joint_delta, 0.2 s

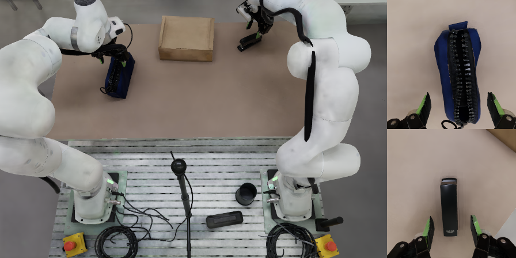R joints 0 29 9 -90 7 114 -117, 652 -282 73, -13 17 -98, 83 55 -1, 63. L joints -25 -11 14 -137 3 126 0, 460 318 116, -1 -1 -100, -17 -99 1, 88. Camera -289 -28 1174, 39 1 -92, -1 -100 -2

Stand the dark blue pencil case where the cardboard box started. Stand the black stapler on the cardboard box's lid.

R503492502460503539509499 L499519500480497540498499
